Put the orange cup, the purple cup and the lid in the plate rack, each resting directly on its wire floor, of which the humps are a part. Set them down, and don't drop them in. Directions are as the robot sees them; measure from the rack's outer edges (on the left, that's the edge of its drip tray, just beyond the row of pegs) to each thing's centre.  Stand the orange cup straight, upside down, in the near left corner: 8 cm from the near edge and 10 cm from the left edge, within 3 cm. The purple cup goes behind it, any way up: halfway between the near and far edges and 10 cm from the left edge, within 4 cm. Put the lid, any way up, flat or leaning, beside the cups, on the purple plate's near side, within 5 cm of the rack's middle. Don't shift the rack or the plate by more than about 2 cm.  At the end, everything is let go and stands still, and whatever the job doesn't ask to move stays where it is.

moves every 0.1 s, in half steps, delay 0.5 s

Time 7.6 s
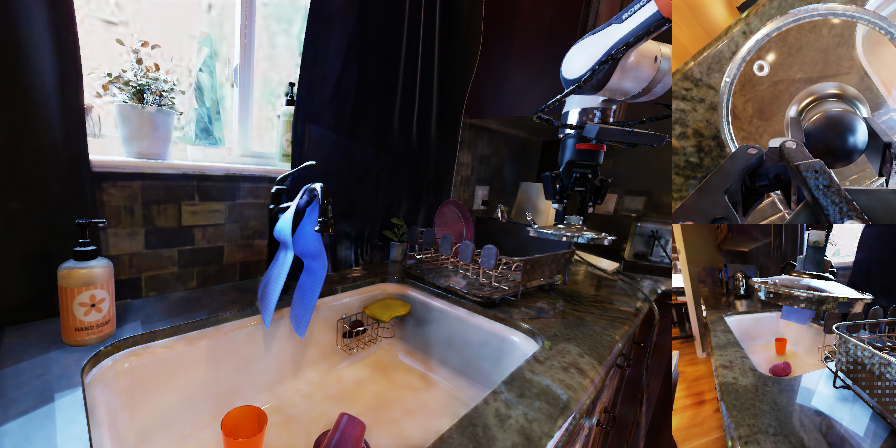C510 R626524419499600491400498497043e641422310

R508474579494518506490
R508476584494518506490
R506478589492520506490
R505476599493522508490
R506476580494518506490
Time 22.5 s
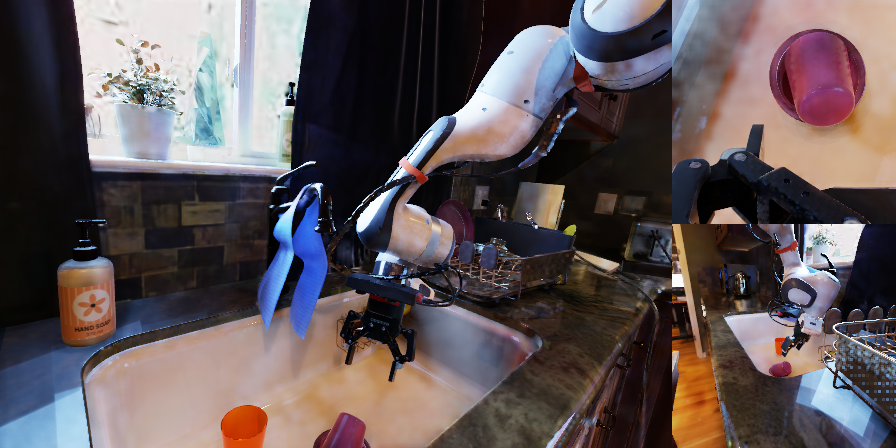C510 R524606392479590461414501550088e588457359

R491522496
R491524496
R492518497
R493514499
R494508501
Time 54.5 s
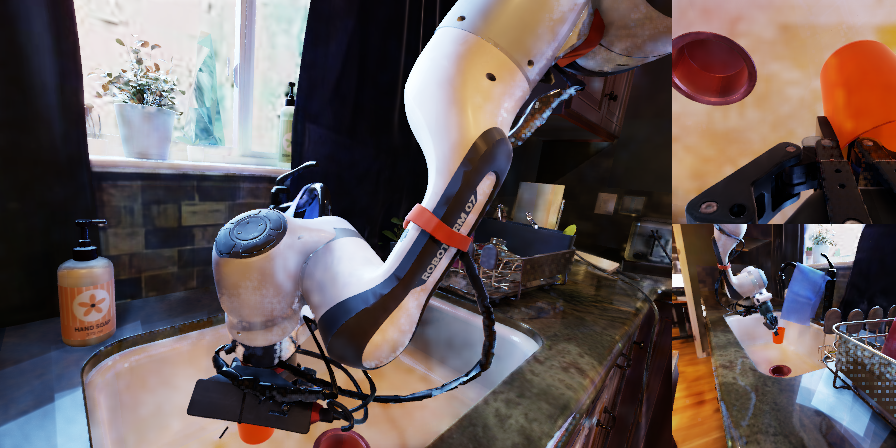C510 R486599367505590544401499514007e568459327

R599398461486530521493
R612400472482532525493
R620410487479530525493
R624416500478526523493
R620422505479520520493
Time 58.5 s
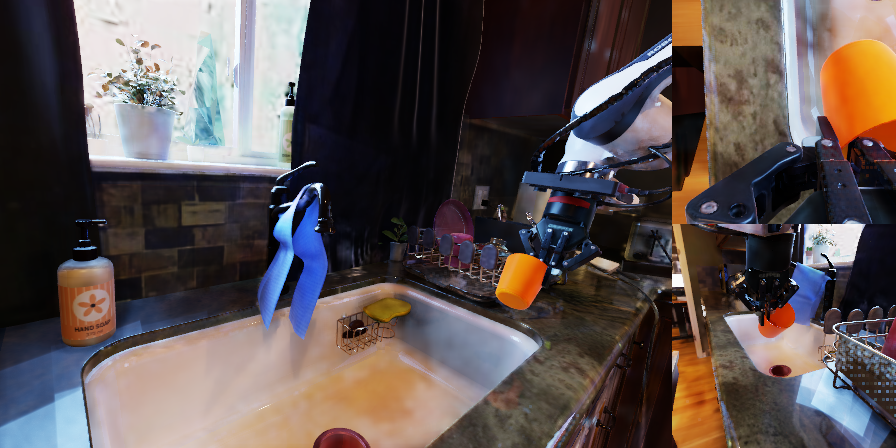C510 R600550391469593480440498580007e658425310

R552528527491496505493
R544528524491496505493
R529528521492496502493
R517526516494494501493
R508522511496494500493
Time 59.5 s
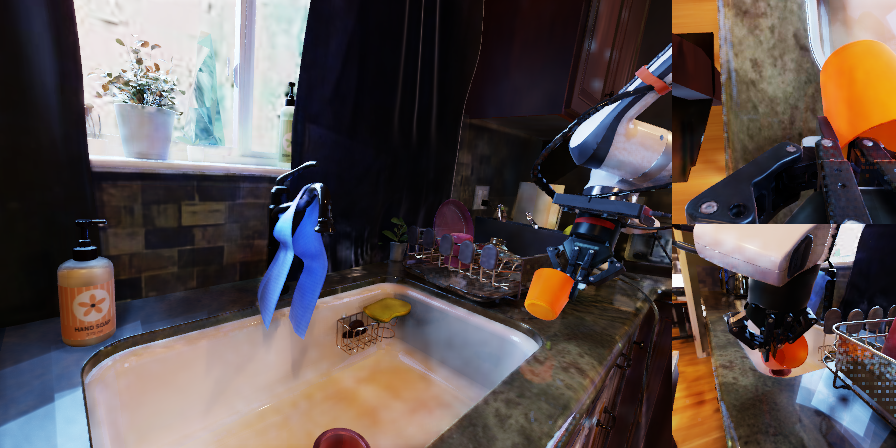C510 R621560400464590475442499581007e646423324

R497506508498496505493
R496500505497496504493
R493496504497496504493
R494496501
R493496499
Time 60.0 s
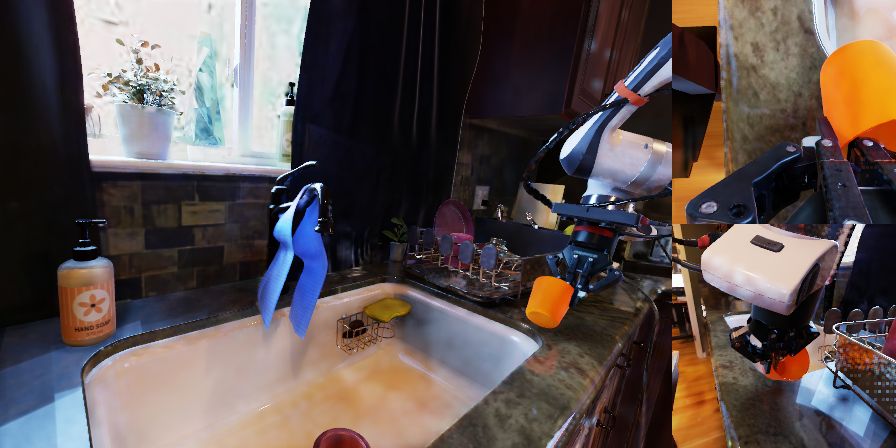C510 R623564401465590474441501581007e638424329

R493496499
R493496499
R493496499
R493496499
R493496499
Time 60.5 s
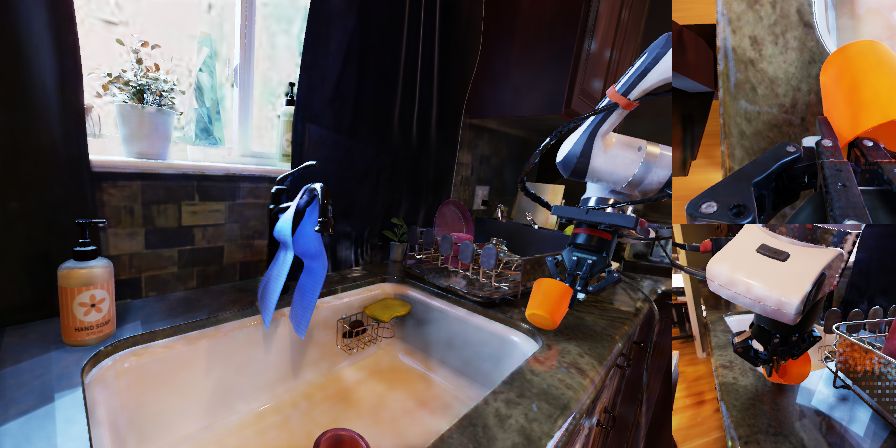C510 R623565402465590474441500581007e635424331

R495496498
R496494500
R498494501
R498494501
R498496501
R497496499
R497496499
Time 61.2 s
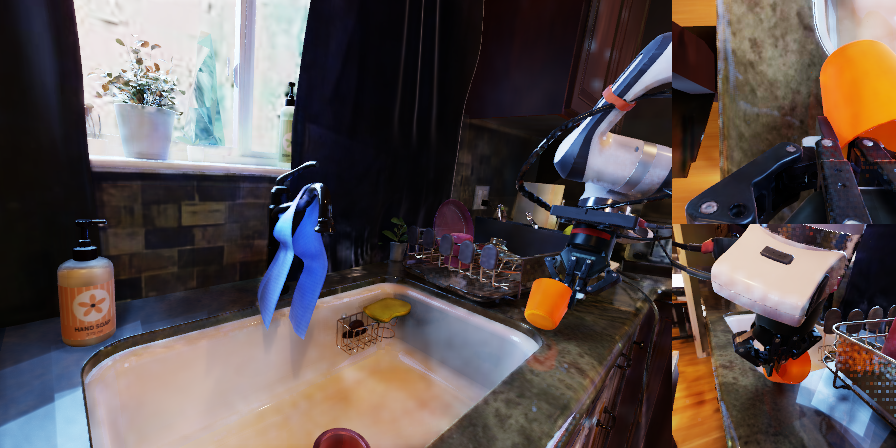C510 R622565402465590473440501580007e634424332

R497494499
R497494499
R497494499
R497494499
R497494499
R497494499
R498496501
R500496500
R499496498
R483490477496502509493
R468484456492504515493
R453482437489506522493
R443480422487510527493
R446482427491512525493
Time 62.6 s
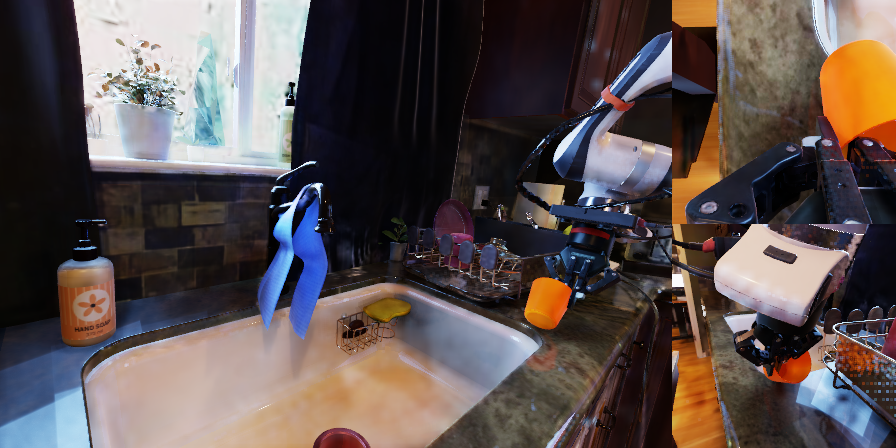C510 R622565402465590472440501580007e634424332

R444486423489512526493
R440490421488512529493
R445492430488512524493
R447500429488510524493
R446506424488510524493
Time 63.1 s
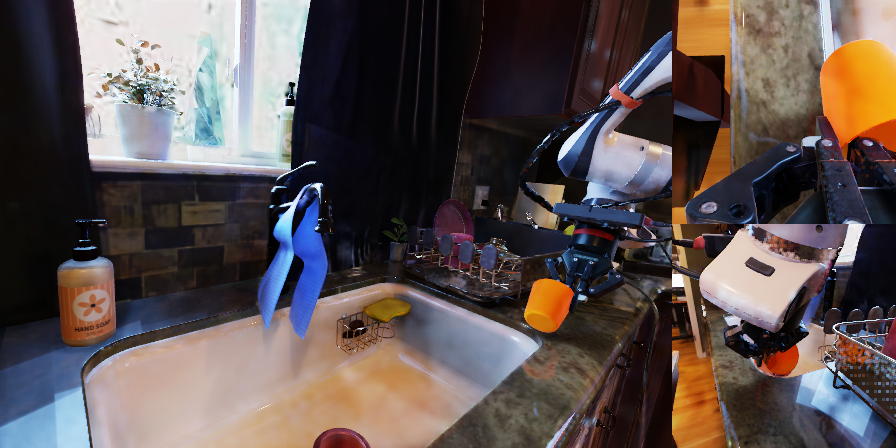C510 R617563394458585467440501580007e637424330

R453510432490508523493
R455516431491508521493
R459518436490506519493
R464522440491504516493
R474524450492504511493
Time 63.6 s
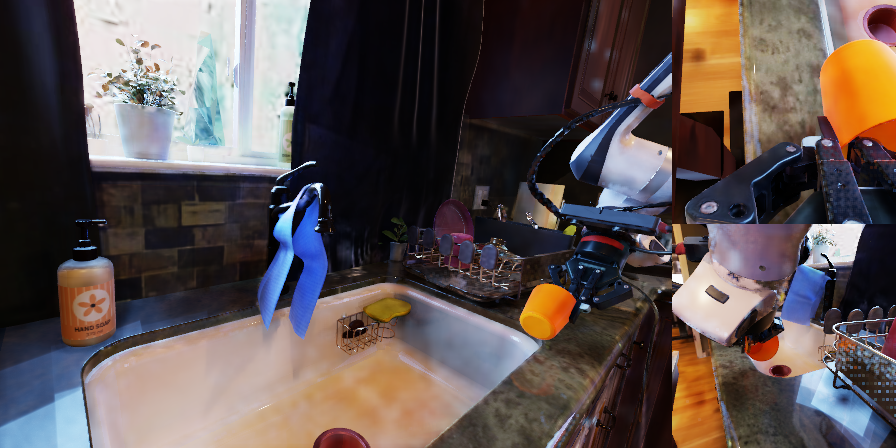C510 R608563382445574463444500583007e643423326

R482526457492502506493
R488526464493502504493
R491524466493502504493
R494522472495502503493
R497522472
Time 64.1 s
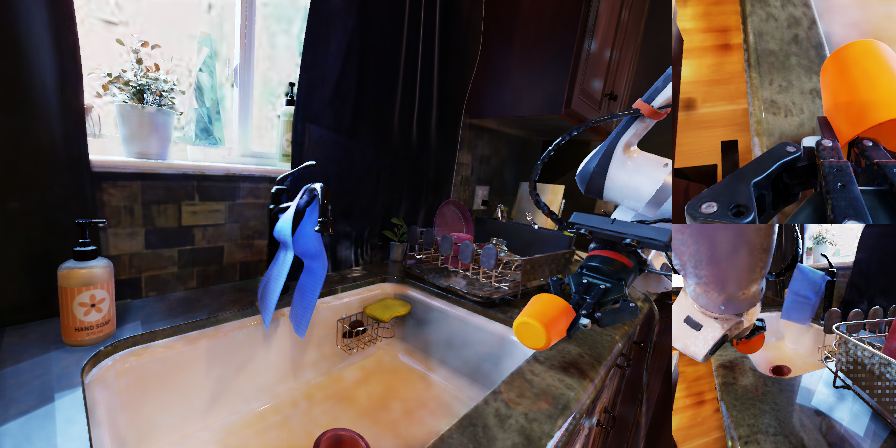C510 R599563372434564461447497585007e642423327

R497520472494500501493
R495518473e463506520
R495520473494500501493
R498518479
R503516485e481504512
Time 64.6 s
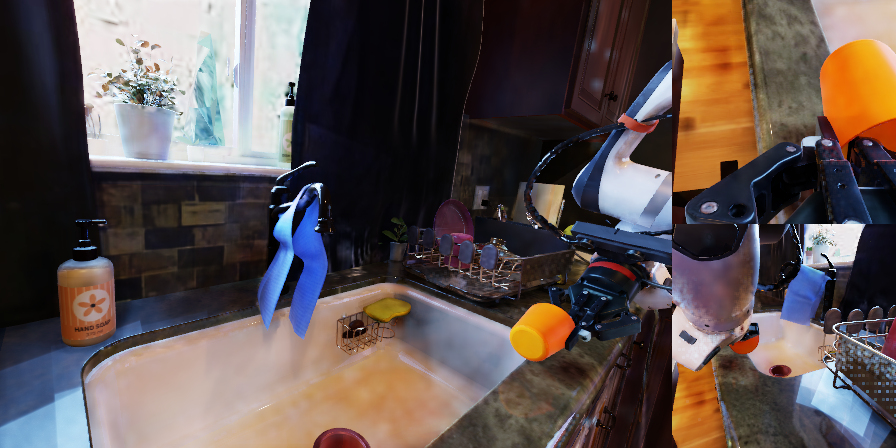C510 R595566366429558460449497586007e635424331

R507514487
R505510493
R506508494
R506508494
R506508494
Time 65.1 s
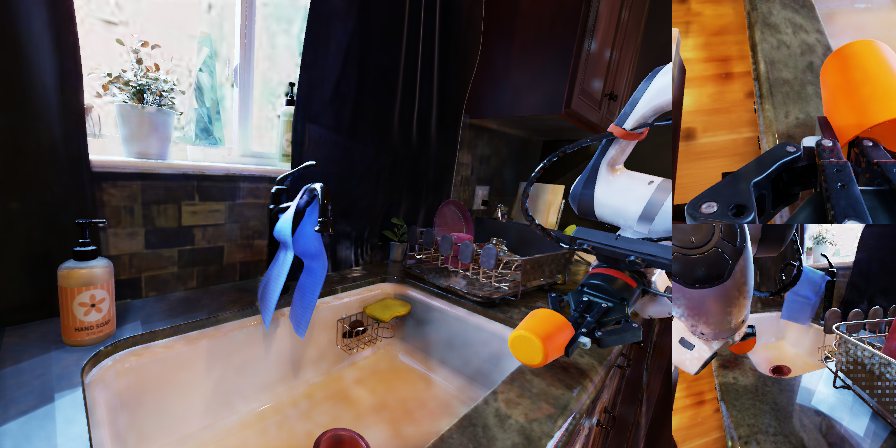C510 R593567363428555458449498586007e630425334

R506508494
R506508494
R506508494
R503508494
R502506495
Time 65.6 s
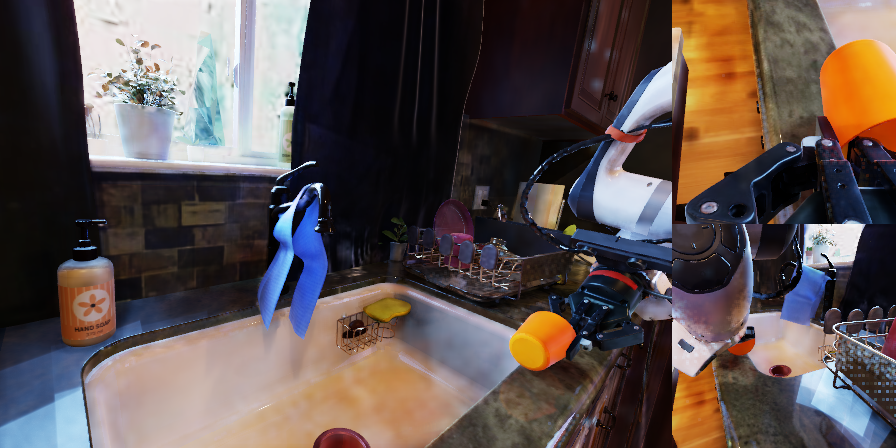C510 R594568363428555458448499586007e629425334

R500504496
R501504497
R499502498
hold
R501506497
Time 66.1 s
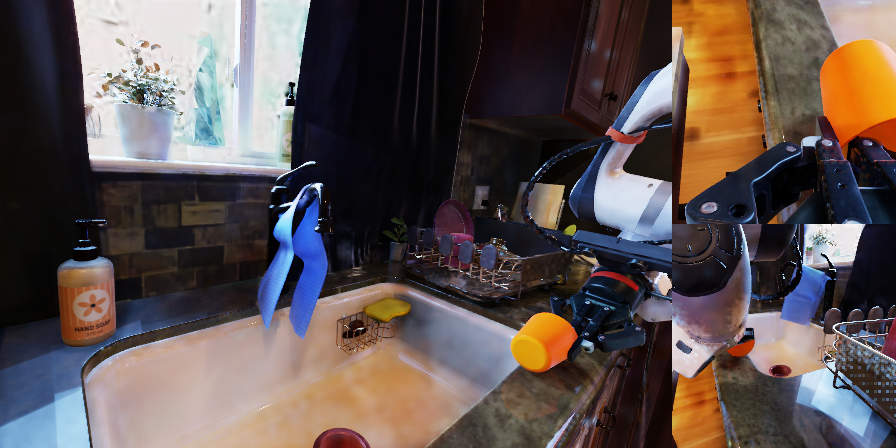C510 R594568362428555458449499586007e629425335

R502512495
R502516495
R503520494
R503520494
R502520495
R501518497
R500500500500500500493
R500500500500500500493
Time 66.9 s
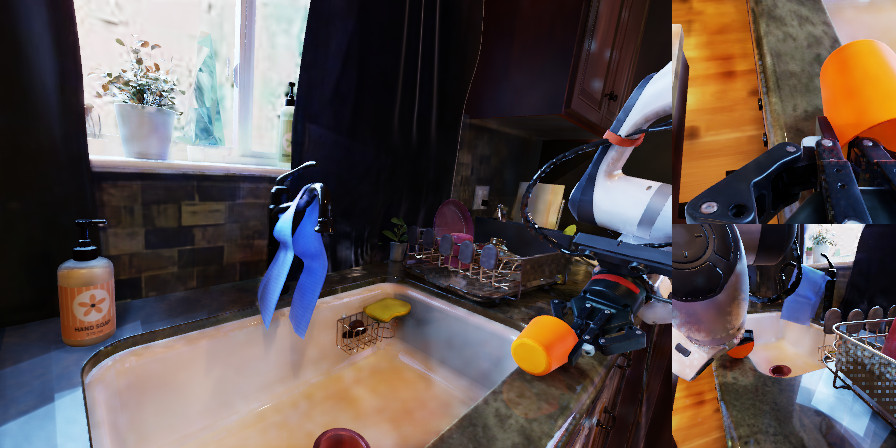C510 R595570362428556458449499586007e627426336

hold
hold
R500500500500500500530
R500500500500500500530
R500500500500500500528
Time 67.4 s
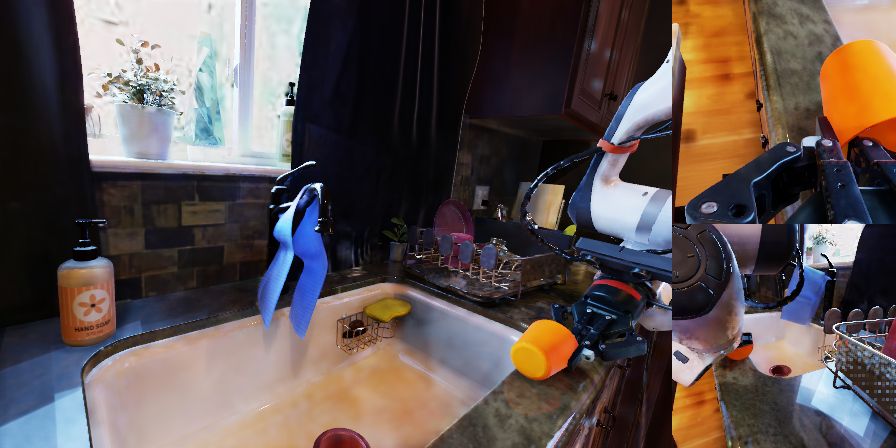C510 R594571362427554459449498586007e624427338

R500500500500500500518
R500500500500500500509
hold
hold
hold
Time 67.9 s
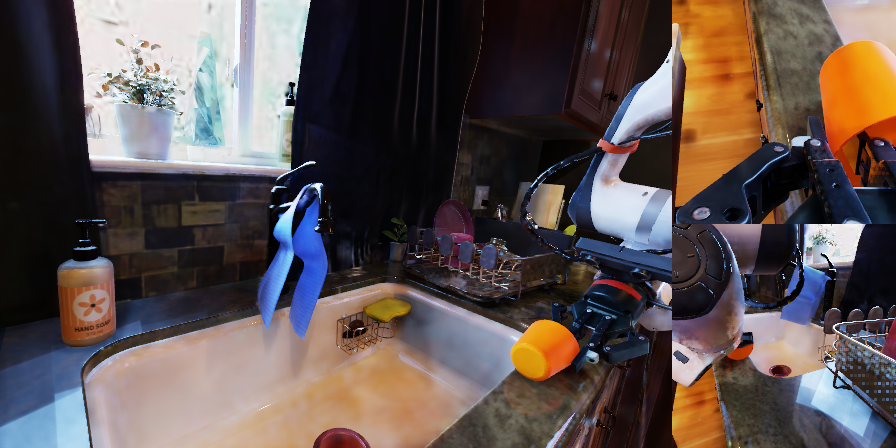C510 R594571362427554459449498586019e624427338

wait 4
R518492513
R536486526
R556478538
R568472543
R562448544509494491500
R549424542514492484500
R521404539525490480500e757482297
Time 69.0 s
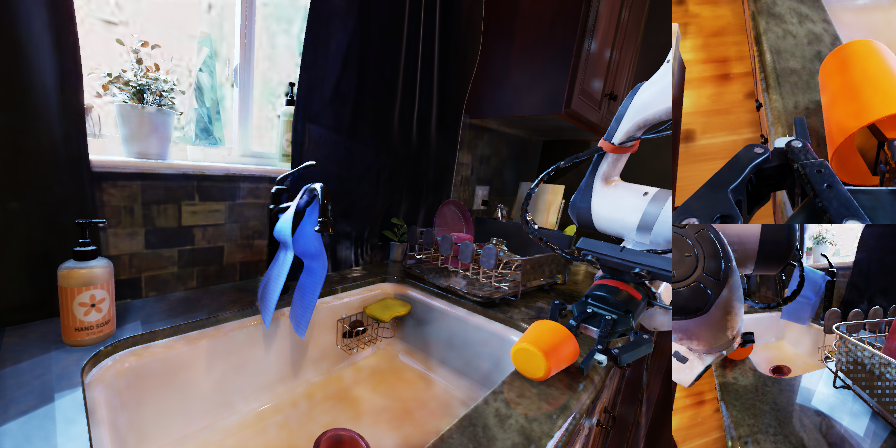C510 R595571362427554459450498587037e624427338

R490384546540490481500e761500263
R463388549553486490500e724516273
R445394554563484499500
R446418547564480500540
R459452529557476497540
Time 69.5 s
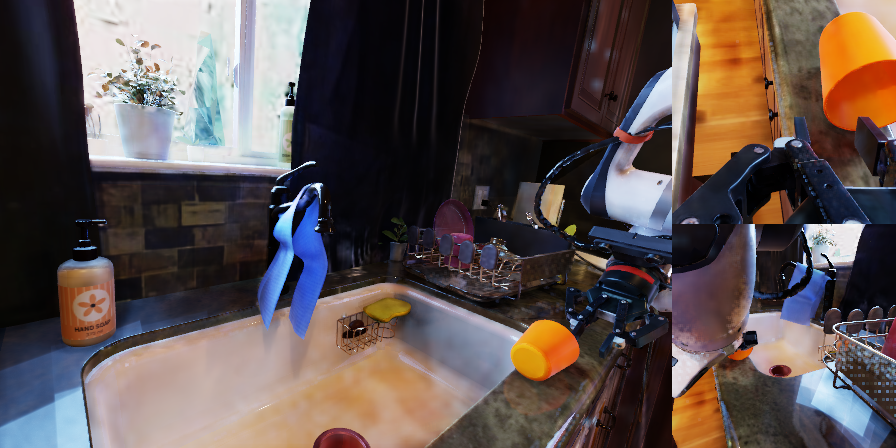C510 R607566368433560456446501584037e631426334

R468482517551470494540
R473496514547468491538
R476502515546464489529
R475502518546462489520
R474500518545460490510
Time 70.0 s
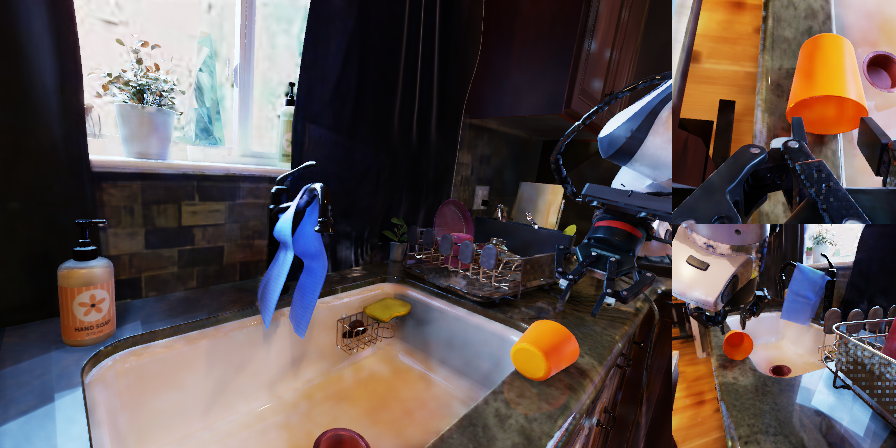C510 R603553374444575464433485573045e659425309

R475498520544458488500
R475496520542456489500
R475496520541456487500
R475496520541456487500
R475496520540456486500
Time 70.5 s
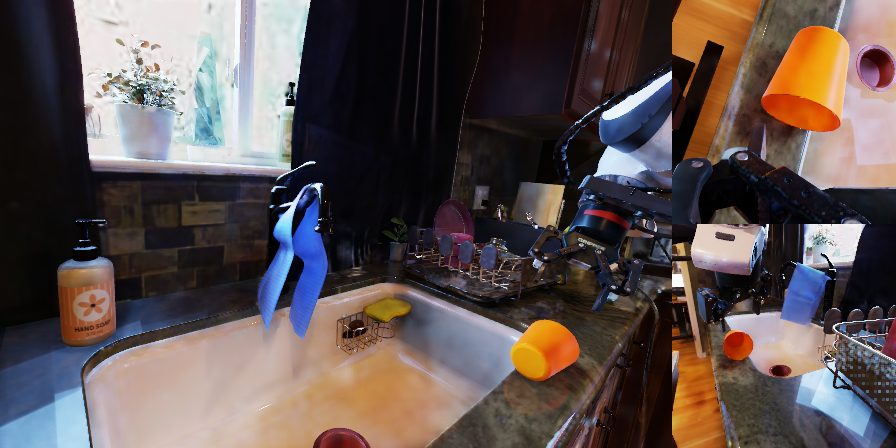C510 R598552376454584472420474554087e663427302

R475496518538454487500
R475496518535452486500
R477496517533452485500
R478496518533452485500
R478498518532450483500
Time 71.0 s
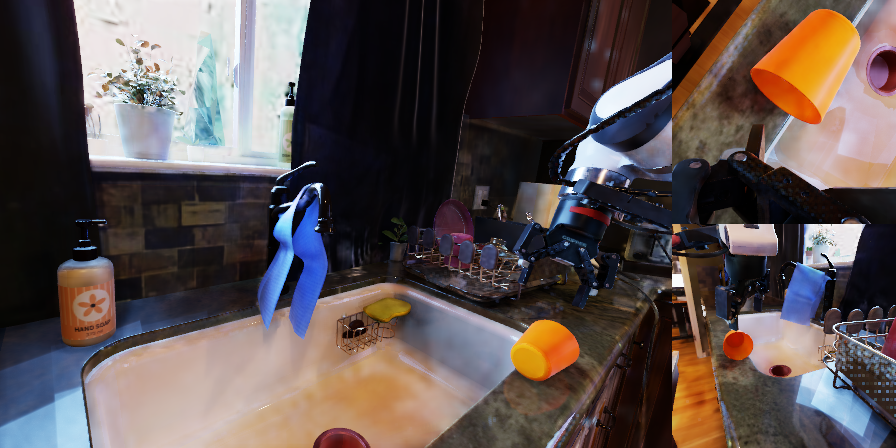C510 R593553378469593481406473520088e662427303

R480498517531450481500
R479498516528450481500
R479498516527450479500
R479496516525448480500
R477496517525448478500
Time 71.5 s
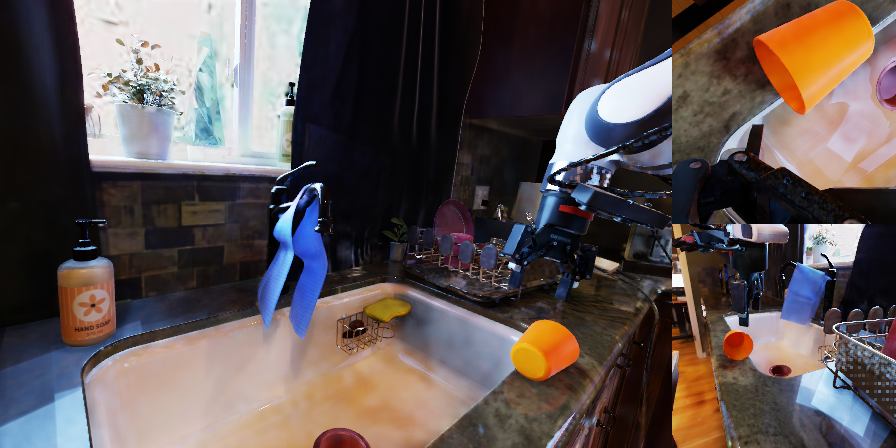C510 R589553378480597488403479491088e661426303

R477494517523448479500
R479492516520448478500
R480490513517448477500
R481490510516448474500
R483488507515448472500
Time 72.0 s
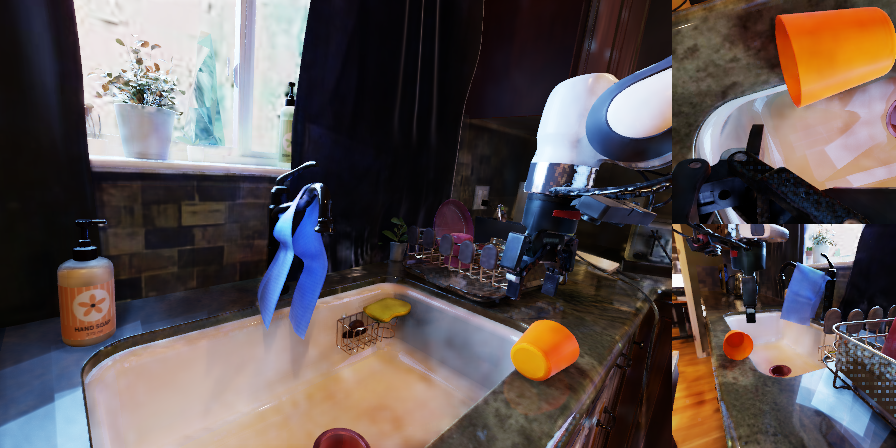C510 R586554377496600499410496457088e656425304

R485488506514448470500
R486486503511448469500
R486486503511448469500
R485486501508450469500
R487486500508450469500
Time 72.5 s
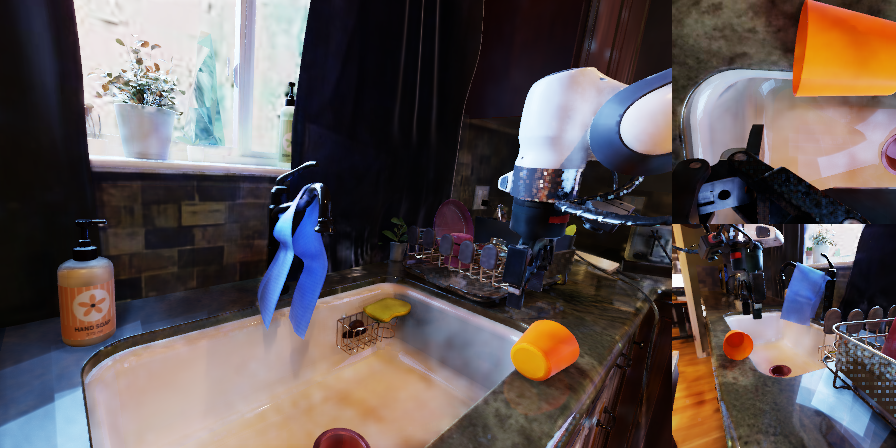C510 R583555376509599508428512432088e652423306

R487486498506450468500
R486486496506450468500
R486484494503450467500
R486484494503450467500
R486484494500452466500
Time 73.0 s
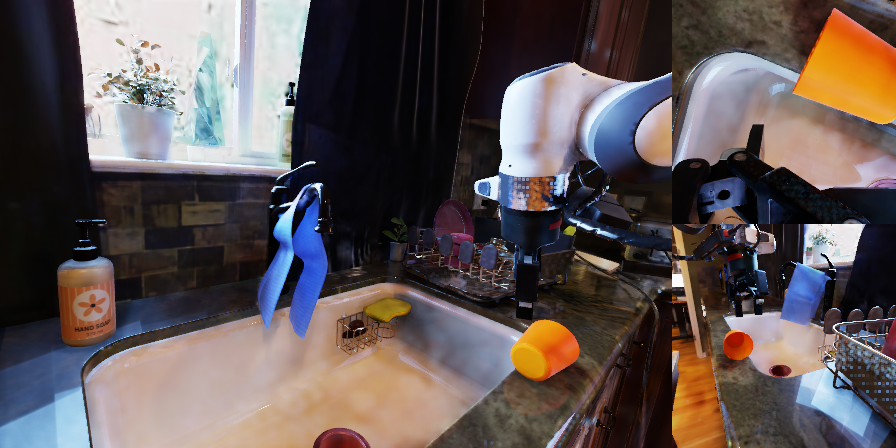C510 R582555374522596516453524415088e648423307

R484484495500452466500
R483486493499454464500
R481486494499454464500
R480486492497454463500
R480488492497454463500
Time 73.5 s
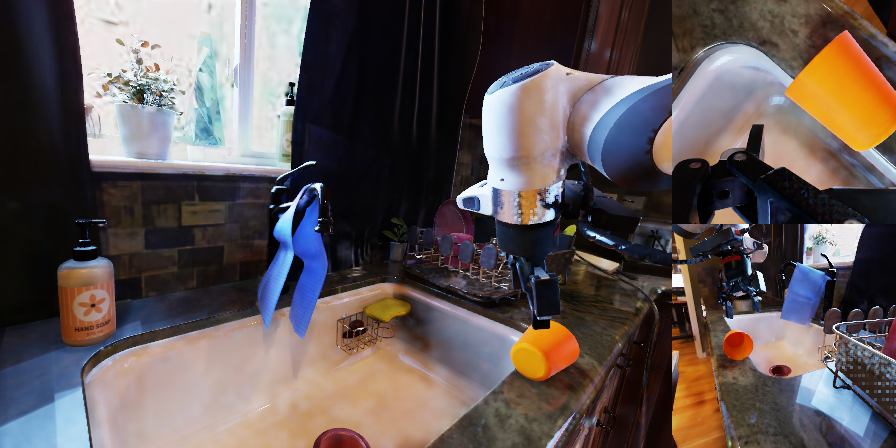C510 R582555369536590524488530405088e642422309

R482492496496456462500
R485498497496458459500
R487512500497462456500
R488524502498466454500
R490540507503472453500
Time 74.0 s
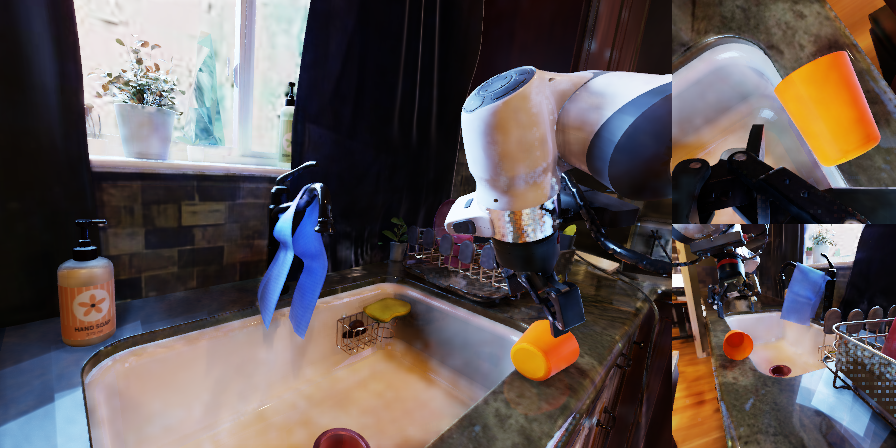C510 R582554364548582531520524405088e635421311

R493546513505478459500
R491548516508482464500
R486534516508486476500
R483526516509490482500
R481518515510492488500
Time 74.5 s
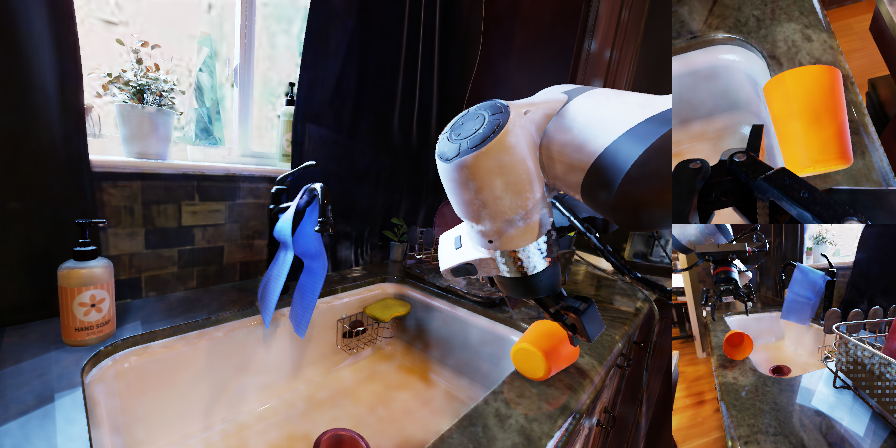C510 R583556361561569539545510411088e622423314

R481514515511492490500
R482512514510492493500
R482512514511494494500
R483512511511494494500
R481512512511494494500
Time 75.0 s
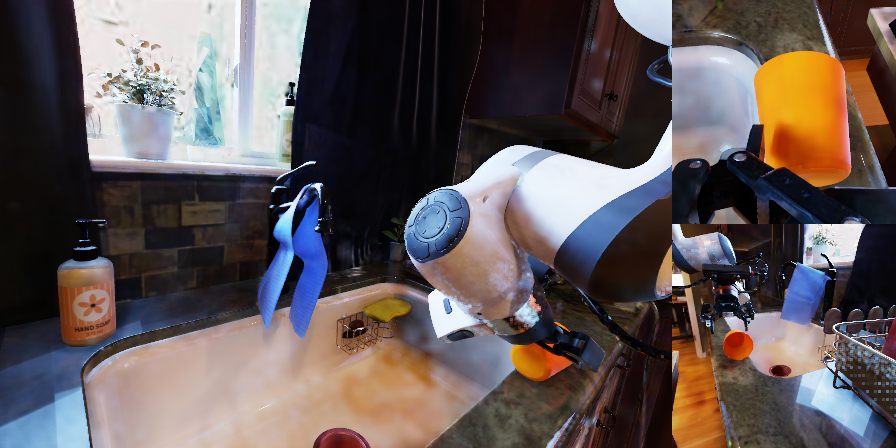C510 R586565361571555544553499415088e604428318

R481508512510494497500
R479504511509494500500
R479500511508494503500
R478496509508494503500
R478492509507494505500
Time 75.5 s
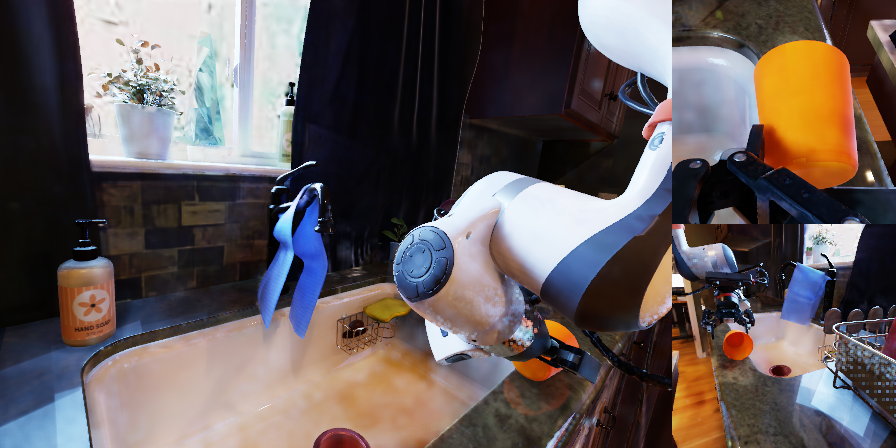C510 R587568362574550546554497416088e597431320

R478492509507494505500
R478492509507494505500
R481492510507494505500
R481492510507494505500
R481492510507494505500
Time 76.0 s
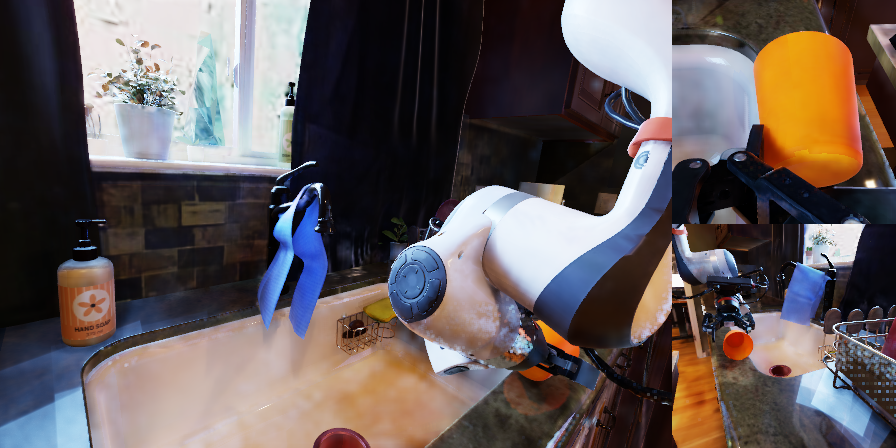C510 R587570362575546546554496416088e593433321

R480492509507494505500
R480492509507494505500
R483494507505496504500
R487494505505496504500
R487494505504496503500
R487494505504496503500
R487494505504496503500
R487494505504496503500
R487494505504496503500
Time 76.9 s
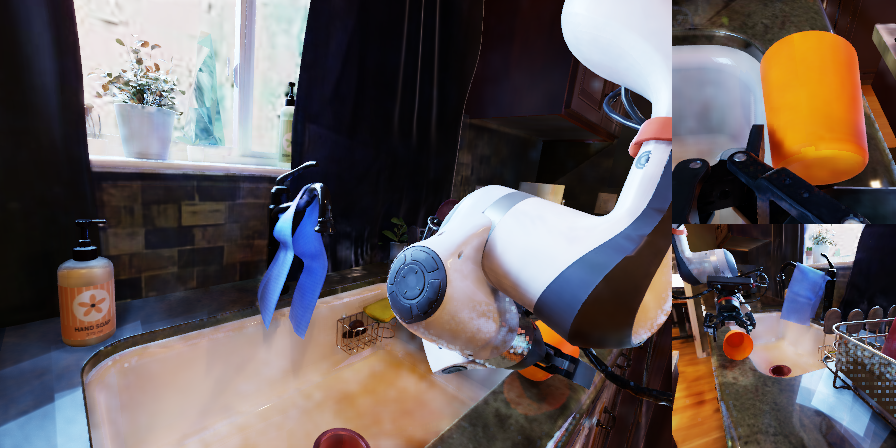C510 R586570362575546548555497417088e593433321

R490494503
R495496503
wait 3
R502504508
R504512516
R512516519
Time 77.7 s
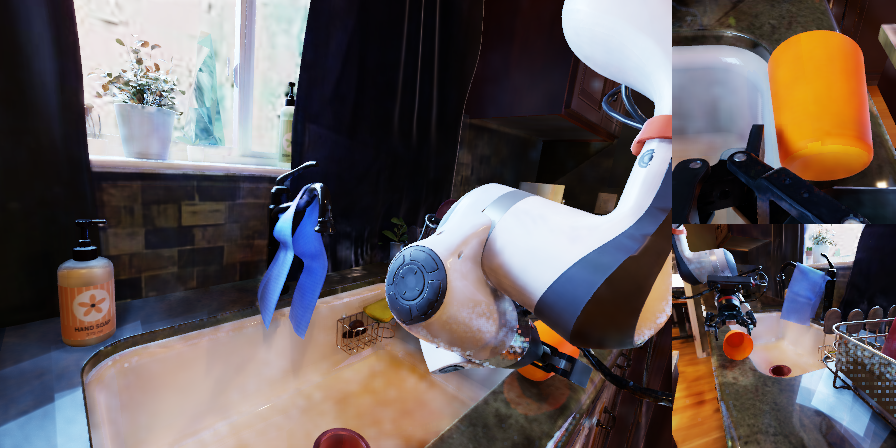C510 R585569363573546550557499418088e593433320

R520522521
R520522517
R519524510
R514522504497500504460
R510520502497500504460
R507518501496500505460
